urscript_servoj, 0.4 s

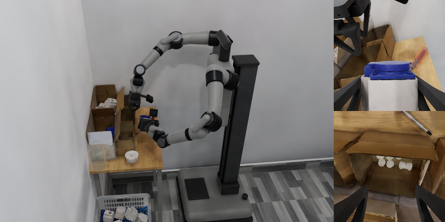R joints -92 8 -100 -59 -25 -37 -49, 505 -50 166, 22 -18 -96, 3 98 -18, 59. L joints -29 55 -55 -90 29 -40 -40, 431 60 148, 17 -97 -17, -94 -10 -33, 64. Camera 489 1576 1247, -10 -82 -56, -99 12 0
servoj([-1.5989, 0.1433, -1.7465, -1.0363, -0.4301, -0.6378, -0.8618]) # right
rq_move(89) # right
servoj([-0.5140, 0.9561, -0.9600, -1.5774, 0.5128, -0.6901, -0.6900]) # left
rq_move(74) # left

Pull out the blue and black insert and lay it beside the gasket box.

servoj([-1.5481, 0.2207, -1.6772, -1.0127, -0.5160, -0.8154, -0.6078]) # right
rq_move(85) # right
servoj([-0.4742, 0.9234, -0.9733, -1.5738, 0.7239, -0.5858, -0.7296]) # left
rq_move(188) # left
